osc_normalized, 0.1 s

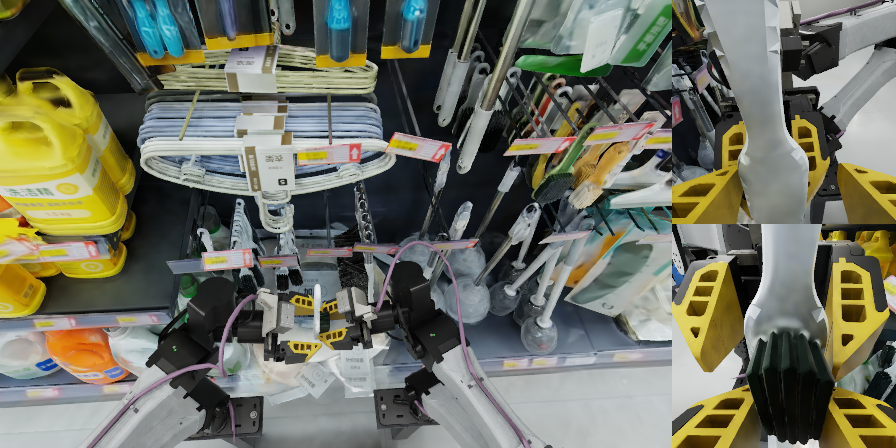R 102 -16 535, -7 99 -15, 100 8 4, 29. L 91 -5 564, -3 -99 -14, -100 4 -4, 58. Camera -161 -26 1245, 57 -3 -82, -6 -100 0

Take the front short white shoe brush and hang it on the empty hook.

[0.000, 0.000, 0.000, -0.001, 0.003, -0.008, 1.00, 0.005, 0.000, 0.000, 0.001, -0.001, 0.007, 0.63]
